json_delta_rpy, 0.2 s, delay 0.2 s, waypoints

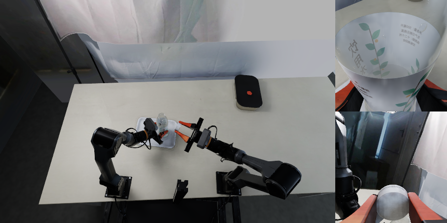R 190 -29 301, 44 88 17, 83 -47 30, 38. L 294 53 83, 52 -74 -42, -82 -58 0, 58. Camera -154 34 1020, 51 -1 -86, -3 -100 0

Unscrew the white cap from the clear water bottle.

{"right": {"position": {"x": -2.8, "y": 0.1, "z": -4.0}, "rotation": {"roll": -0.1, "pitch": 0.7, "yaw": 1.0}, "grip": 0.00}, "left": {"position": {"x": -2.5, "y": 1.6, "z": -5.7}, "rotation": {"roll": 0.7, "pitch": 0.2, "yaw": 0.1}, "grip": 0.19}}
